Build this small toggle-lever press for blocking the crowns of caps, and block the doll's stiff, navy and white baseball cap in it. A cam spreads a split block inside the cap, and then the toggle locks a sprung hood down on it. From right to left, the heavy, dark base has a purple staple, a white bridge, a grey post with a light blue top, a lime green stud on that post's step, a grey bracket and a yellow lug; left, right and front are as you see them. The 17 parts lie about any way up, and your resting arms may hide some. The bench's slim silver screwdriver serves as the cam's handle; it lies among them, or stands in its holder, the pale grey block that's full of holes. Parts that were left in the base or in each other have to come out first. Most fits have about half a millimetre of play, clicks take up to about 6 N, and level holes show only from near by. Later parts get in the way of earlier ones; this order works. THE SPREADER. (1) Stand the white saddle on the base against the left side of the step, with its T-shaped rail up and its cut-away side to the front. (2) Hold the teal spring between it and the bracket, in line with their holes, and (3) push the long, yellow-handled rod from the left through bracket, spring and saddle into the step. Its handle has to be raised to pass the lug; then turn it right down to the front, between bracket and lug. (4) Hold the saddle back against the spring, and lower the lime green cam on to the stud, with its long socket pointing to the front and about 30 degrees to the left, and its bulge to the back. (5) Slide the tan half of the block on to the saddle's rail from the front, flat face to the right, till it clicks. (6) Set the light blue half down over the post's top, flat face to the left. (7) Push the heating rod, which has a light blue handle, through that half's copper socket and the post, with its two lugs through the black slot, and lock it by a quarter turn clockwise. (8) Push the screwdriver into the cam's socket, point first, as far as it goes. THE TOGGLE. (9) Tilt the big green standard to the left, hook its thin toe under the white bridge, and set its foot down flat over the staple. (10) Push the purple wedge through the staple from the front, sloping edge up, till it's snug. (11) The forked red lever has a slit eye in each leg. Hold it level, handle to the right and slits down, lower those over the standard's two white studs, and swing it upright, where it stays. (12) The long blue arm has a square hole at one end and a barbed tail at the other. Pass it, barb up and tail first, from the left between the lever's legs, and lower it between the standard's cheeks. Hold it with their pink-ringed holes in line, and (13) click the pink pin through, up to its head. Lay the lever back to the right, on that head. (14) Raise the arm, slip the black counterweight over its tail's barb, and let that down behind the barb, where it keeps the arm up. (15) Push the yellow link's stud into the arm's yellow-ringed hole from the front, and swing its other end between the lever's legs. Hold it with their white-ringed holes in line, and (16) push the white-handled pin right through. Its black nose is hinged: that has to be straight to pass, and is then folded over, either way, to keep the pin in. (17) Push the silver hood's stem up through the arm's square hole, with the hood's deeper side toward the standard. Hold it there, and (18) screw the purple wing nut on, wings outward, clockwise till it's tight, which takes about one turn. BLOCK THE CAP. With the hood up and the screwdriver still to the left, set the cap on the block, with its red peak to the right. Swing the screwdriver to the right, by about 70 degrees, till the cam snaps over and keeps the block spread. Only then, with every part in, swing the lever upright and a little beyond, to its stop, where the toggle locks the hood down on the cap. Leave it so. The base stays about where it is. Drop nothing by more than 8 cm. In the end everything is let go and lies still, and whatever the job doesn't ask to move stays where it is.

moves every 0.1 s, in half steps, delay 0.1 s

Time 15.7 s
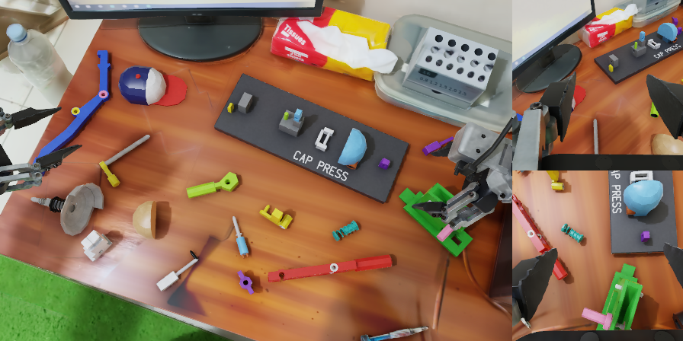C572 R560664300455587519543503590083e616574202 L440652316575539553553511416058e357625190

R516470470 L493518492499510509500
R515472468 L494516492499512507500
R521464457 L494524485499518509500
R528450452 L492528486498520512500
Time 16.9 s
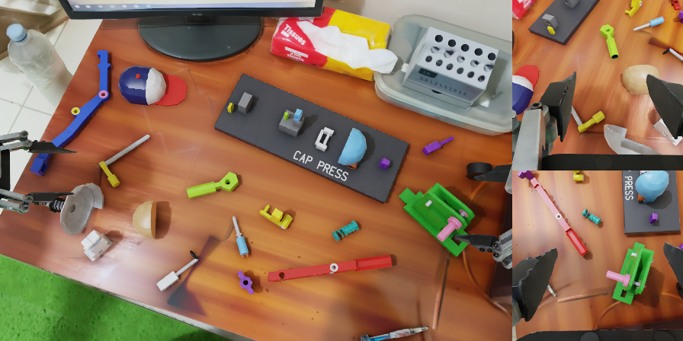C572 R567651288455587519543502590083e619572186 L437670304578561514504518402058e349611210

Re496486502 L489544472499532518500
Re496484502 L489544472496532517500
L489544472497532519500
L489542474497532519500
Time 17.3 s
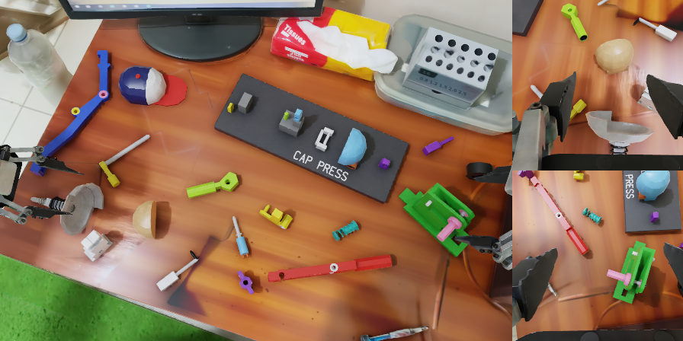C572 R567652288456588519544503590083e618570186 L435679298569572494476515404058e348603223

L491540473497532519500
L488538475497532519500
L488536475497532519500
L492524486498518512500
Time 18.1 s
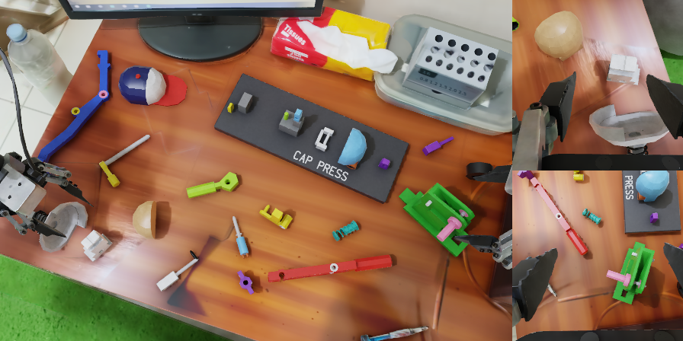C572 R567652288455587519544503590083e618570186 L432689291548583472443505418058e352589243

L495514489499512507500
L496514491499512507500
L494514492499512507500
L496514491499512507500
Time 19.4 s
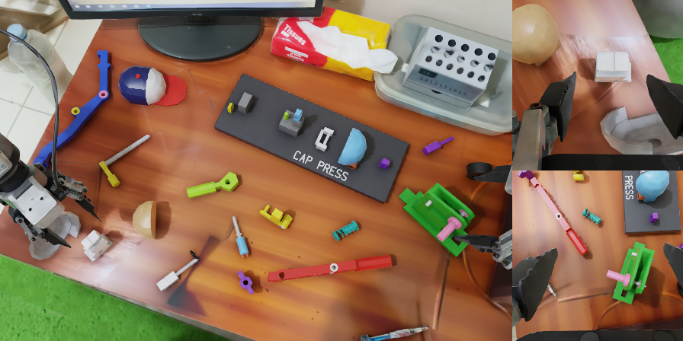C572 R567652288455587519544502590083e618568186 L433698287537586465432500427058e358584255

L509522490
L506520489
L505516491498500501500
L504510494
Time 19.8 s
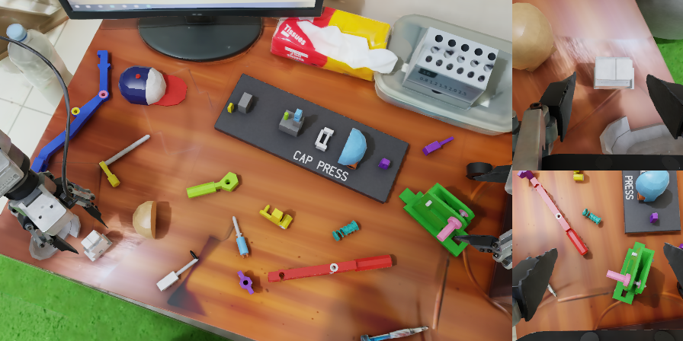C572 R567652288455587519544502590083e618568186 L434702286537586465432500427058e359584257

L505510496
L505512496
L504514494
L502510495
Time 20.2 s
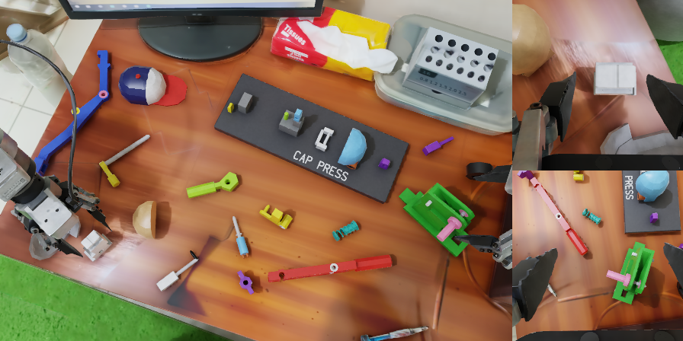C572 R567652288455587519544502590083e618568186 L436704285537586465432500427058e360583259

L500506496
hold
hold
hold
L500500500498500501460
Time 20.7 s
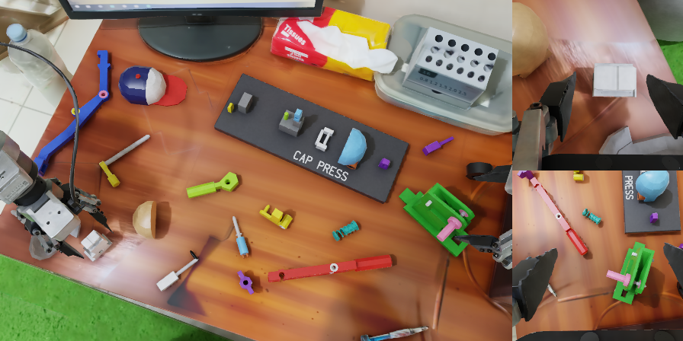C572 R567652288455587519544502590083e618568186 L436705284537586465432500427058e360583259

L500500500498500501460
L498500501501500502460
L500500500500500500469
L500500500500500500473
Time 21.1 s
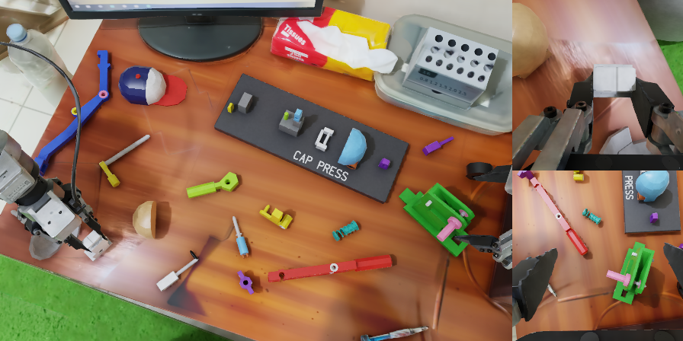C572 R567652288455587519544502590083e618568186 L436705284537586465431499427028e361583259

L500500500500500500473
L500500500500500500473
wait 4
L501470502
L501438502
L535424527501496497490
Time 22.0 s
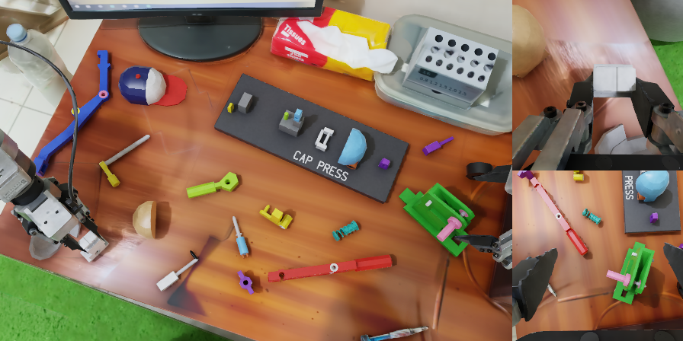C572 R567652288455587519544502590083e618568186 L435699284536586464432498427028e360582259

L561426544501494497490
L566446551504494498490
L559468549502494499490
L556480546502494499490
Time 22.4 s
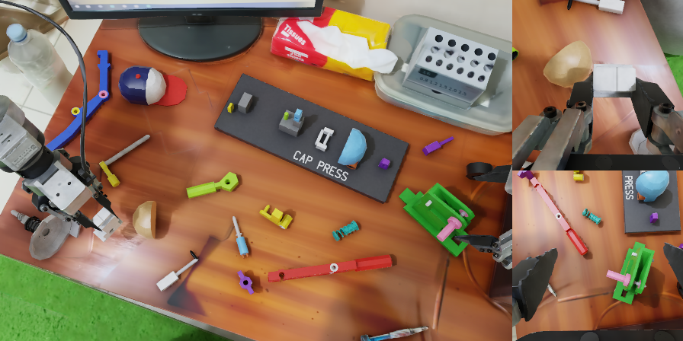C572 R567652288455587519544502590083e618568186 L446689291538586466435499424028e362580261

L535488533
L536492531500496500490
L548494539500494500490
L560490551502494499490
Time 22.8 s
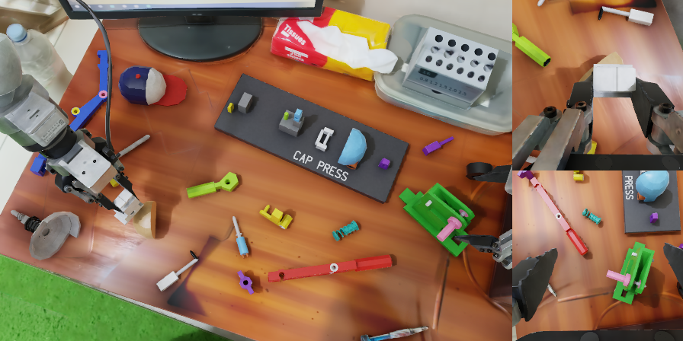C572 R567652288455587519544502590083e618568186 L454687298540586467438499422028e369576269

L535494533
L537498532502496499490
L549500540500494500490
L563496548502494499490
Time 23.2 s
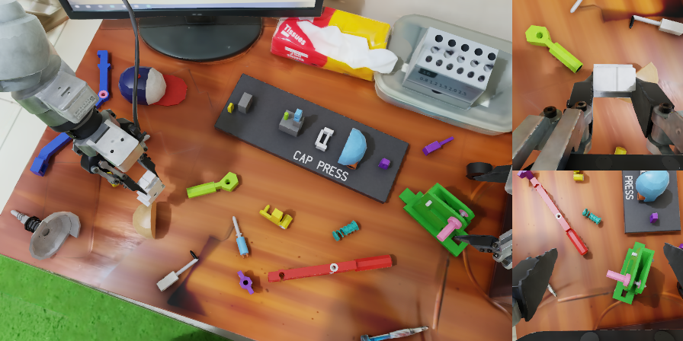C572 R567652288455587519544502590083e618568186 L465686306541586469440499420028e377575276

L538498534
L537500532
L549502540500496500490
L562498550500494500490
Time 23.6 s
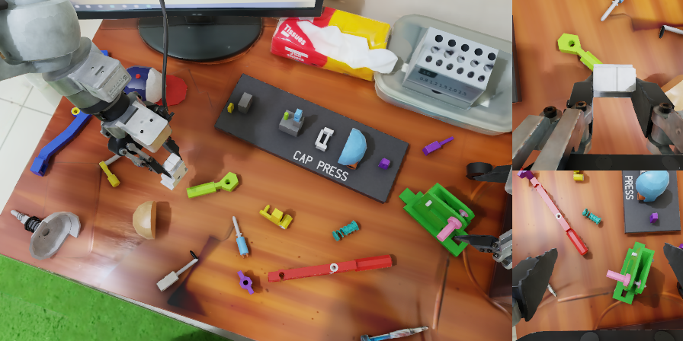C572 R567652288455587519544502590083e618568186 L474686313542586470442500418028e385574283

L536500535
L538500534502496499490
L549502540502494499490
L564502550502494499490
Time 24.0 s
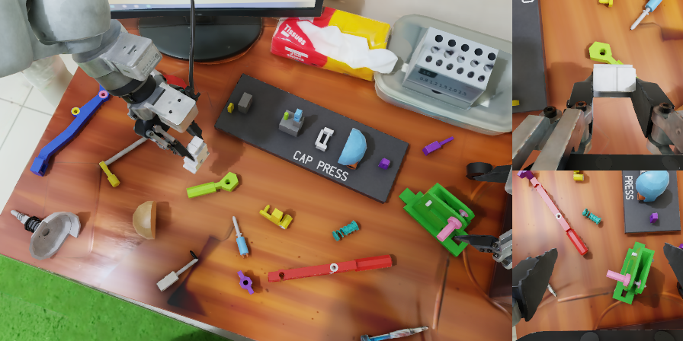C572 R567652288455587519544502590083e618568186 L483686320543586472445500416028e394575288

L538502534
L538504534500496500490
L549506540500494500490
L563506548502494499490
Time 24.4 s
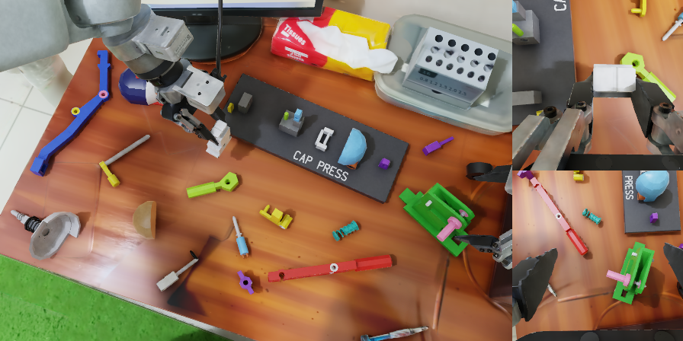C572 R567652288455587519544502590083e618568186 L492687327543586473448500414028e403577293

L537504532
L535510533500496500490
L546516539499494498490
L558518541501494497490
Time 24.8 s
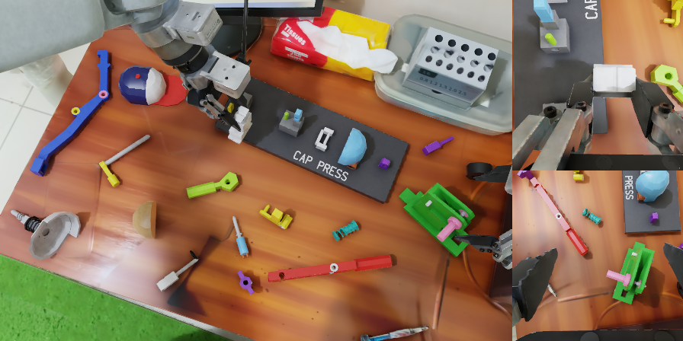C572 R567652288455587519544502590083e618568186 L500689333544586475451500413028e411580296

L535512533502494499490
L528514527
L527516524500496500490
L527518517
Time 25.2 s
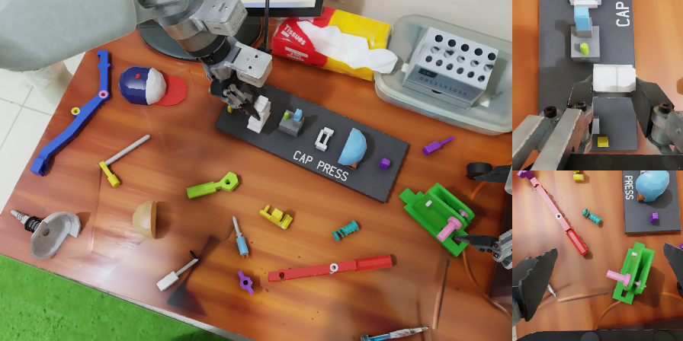C572 R567652288455587519544502590083e618568186 L507693339545586477454500411028e419585298

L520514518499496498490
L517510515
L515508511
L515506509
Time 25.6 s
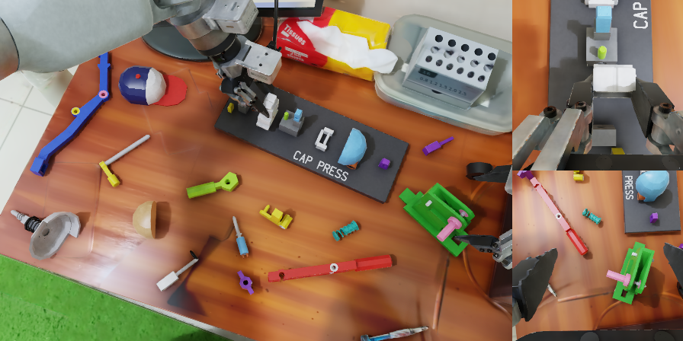C572 R567652288455587519544502590083e618568186 L510696342546586477455500411028e424588299

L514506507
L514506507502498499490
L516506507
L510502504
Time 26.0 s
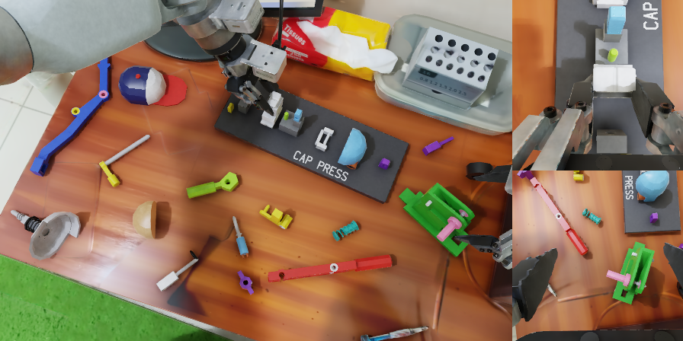C572 R567652288455587519544502590083e618568186 L512698344546586478456501410028e427590299

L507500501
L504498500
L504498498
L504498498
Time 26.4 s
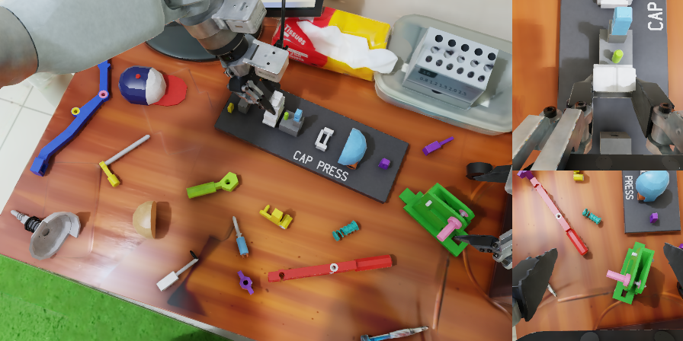C572 R567652288455587519544502590083e618568186 L513698344546586478456501410028e428591300

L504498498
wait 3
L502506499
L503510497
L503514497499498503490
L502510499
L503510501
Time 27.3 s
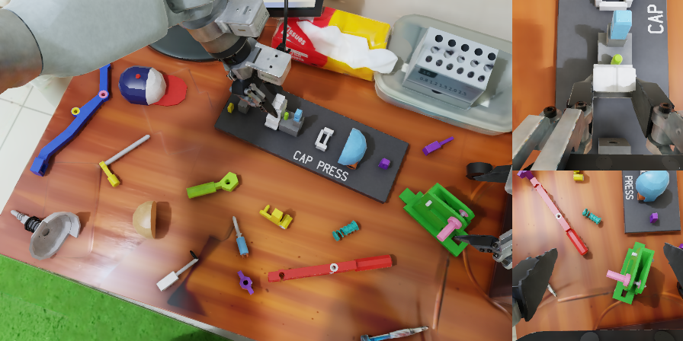C572 R567652288455587519544502590083e618568186 L514699343546586478456500410028e428592300

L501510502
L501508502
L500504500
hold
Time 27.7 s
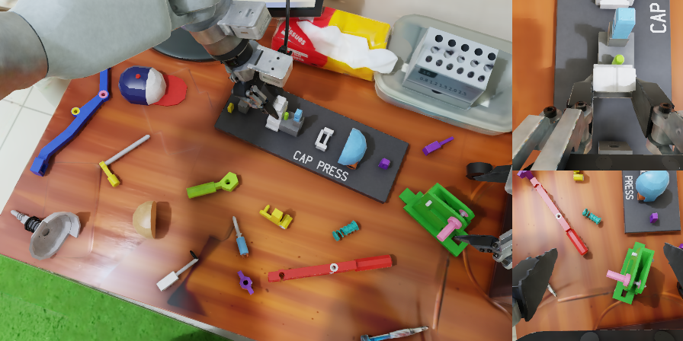C572 R567652288455587519544502590083e618568186 L514701343546586478457500410028e429592300

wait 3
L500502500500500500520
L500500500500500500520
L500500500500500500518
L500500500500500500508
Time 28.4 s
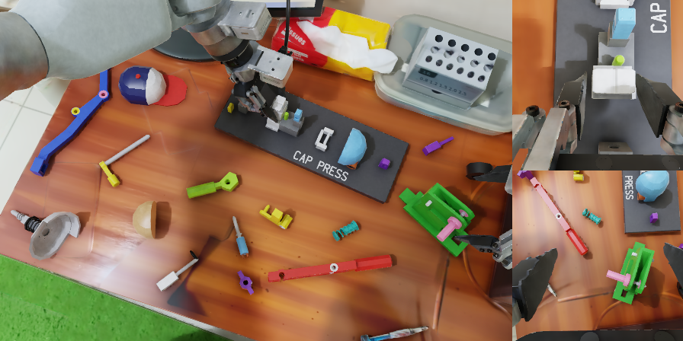C572 R567652288455587519544502590083e618568186 L514701343546586478457500410045e429592300

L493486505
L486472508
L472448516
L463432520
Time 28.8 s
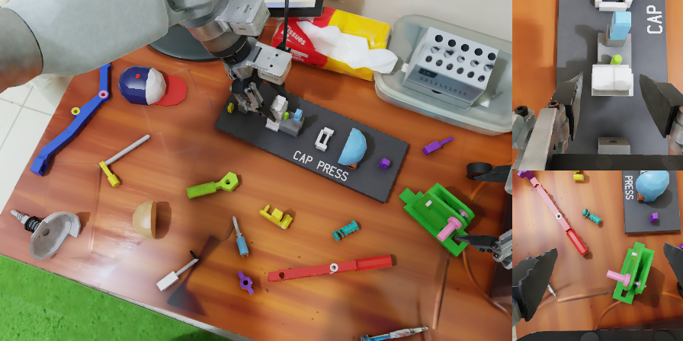C572 R567652288455587519544502590083e618568186 L512696344546586478456500410047e427590299

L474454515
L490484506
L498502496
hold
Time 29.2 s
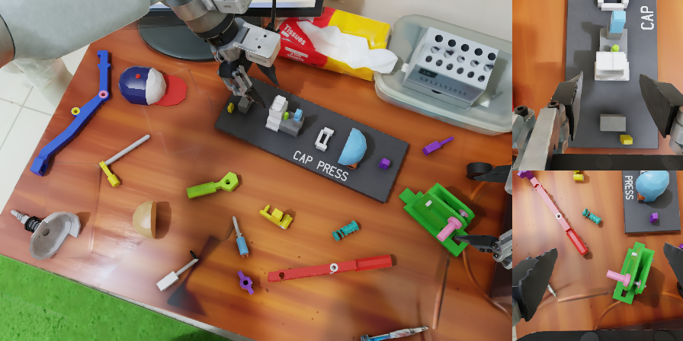C572 R567652288455587519544502590083e618568186 L509690346546586478457500410047e424586299

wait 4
L473504487508506510500
L450508473517512519500
L439506462519514525500
L439510456517514525500
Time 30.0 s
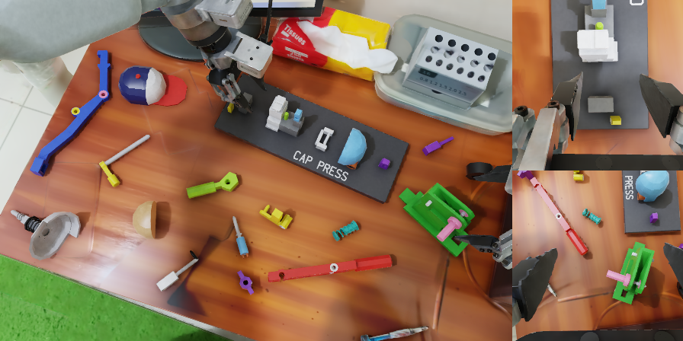C572 R567652288455587519544502590083e618568186 L502692344536592483452503412047e421581298

L464506469511510515500
L462506470510510513500
L447508472514510518500
L453506470511508515500
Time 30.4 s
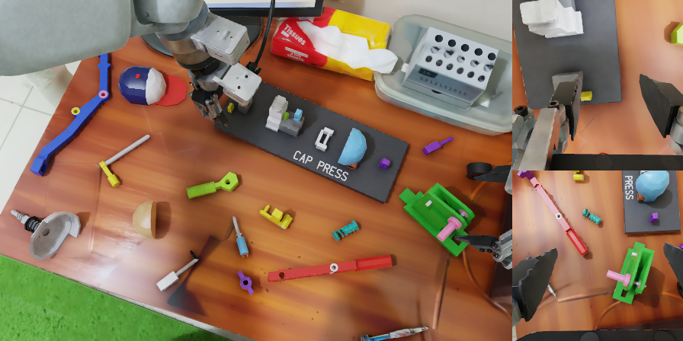C572 R567652288455587519544502590083e618568186 L492694338522597490446504416047e417573296

L454506467511510515500
L441508468516512517500
L448508467512510514500
L448508463511510515500
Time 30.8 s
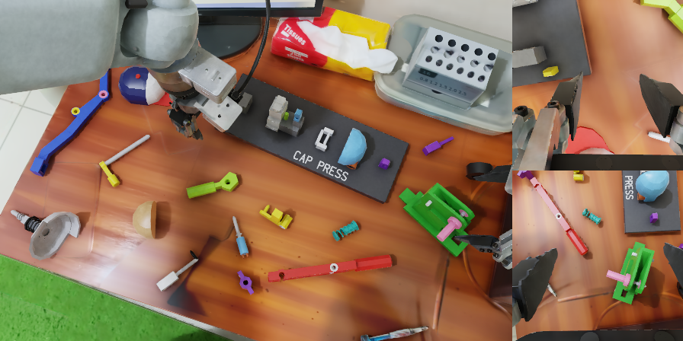C572 R567652288455587519544502590083e618568186 L480696331509600499439505421047e412567293

L442508465514510518500
L446508464511510517500
L445510462511510517500
L440510464514510518500
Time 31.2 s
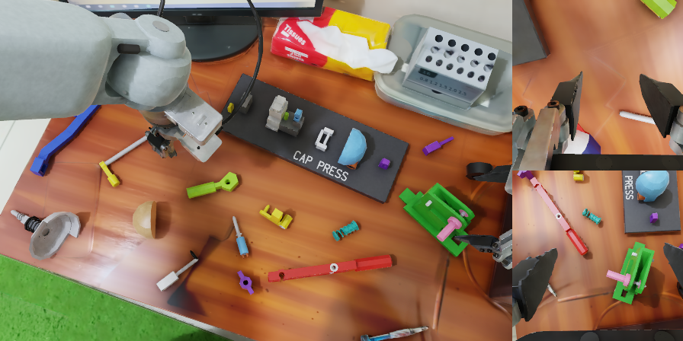C572 R567652288455587519544502590083e618568186 L468697326496600509433504426047e410562291

L449508465511510515500
L449508465511510517500
L441508466517512519500e522470495
L453508465511510515500e529472497
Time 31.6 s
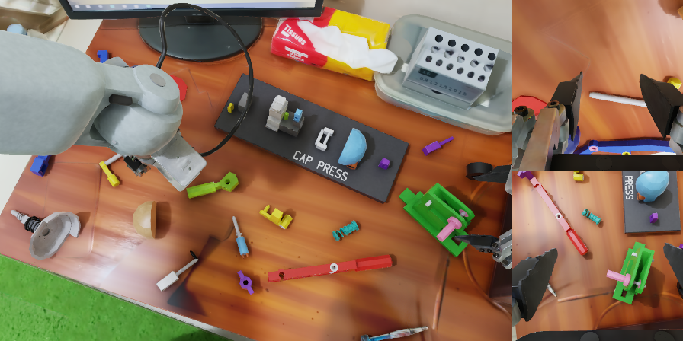C572 R567652288455587519544502590083e618568186 L457699320485597520428503431047e411559290

L457506468509510516500
L457506479514510518500
L461508473511510517500
L477506481506506508500e541482500
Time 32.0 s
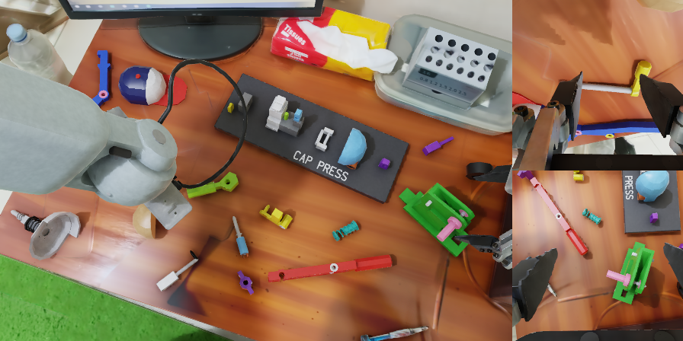C572 R567652288455587519544502590083e618568186 L448700315475592529423500436047e417555290

L481504486505504507500e547478498
L480500493506506508500
L479502487506506508500
L484502492505504507500e573474494
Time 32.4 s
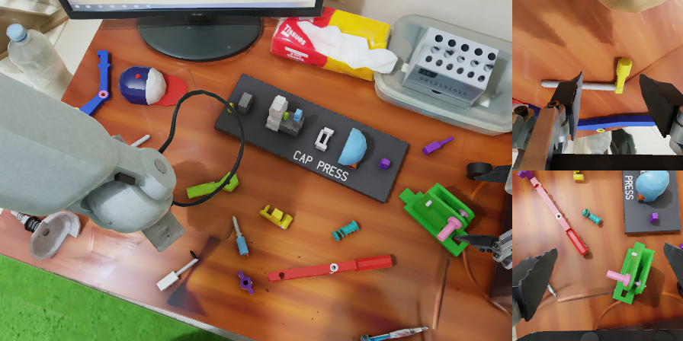C572 R567652288455587519544502590083e618568186 L445701312472590532422498438047e424553290

L483498496505504507500
L485500495504504505500
L486500493504502505500
L485500495505502507500e557490492
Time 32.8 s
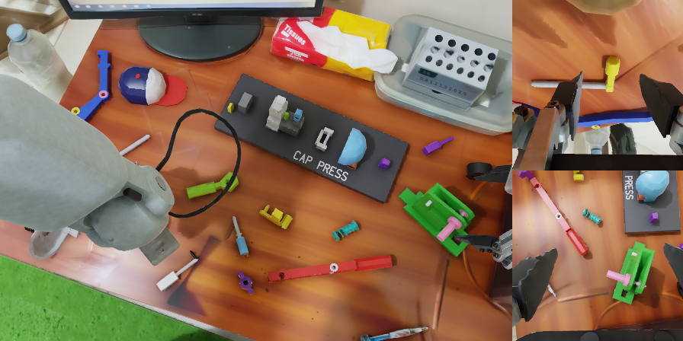C572 R567652288455587519544502590083e618568186 L442702310469588536421497439047e436550289

L491498499
L496498500
hold
hold
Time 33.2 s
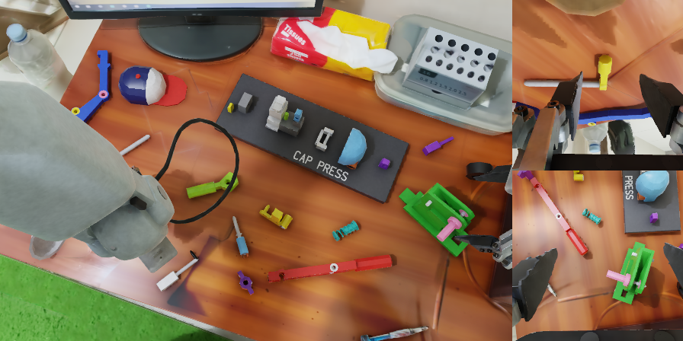C572 R567652288455587519544502590083e618568186 L441702310468587537420496440047e442549289

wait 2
L497512508
L493522514
L491526515
L495522513
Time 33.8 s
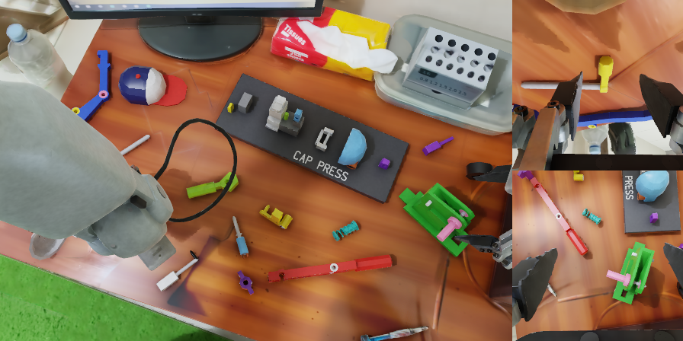C572 R567652288455587519544502590083e618568186 L440704312467587538420496440047e443551290

L495518509e516510502
L498512505e519502499
L498510505
L496514506
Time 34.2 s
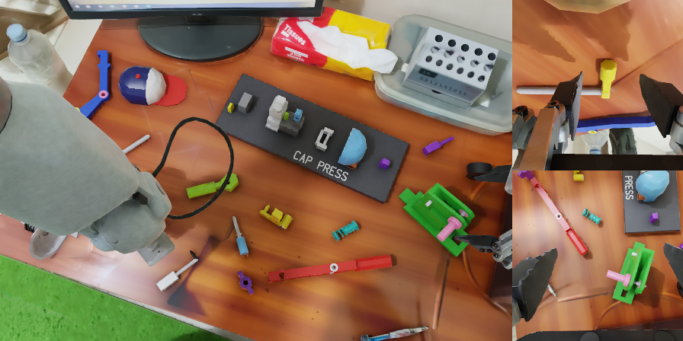C572 R567652288455587519544502590083e618568186 L439707313468587538420496440047e445553291

L496516506
L496514506
L498510505
L499504503e506498498
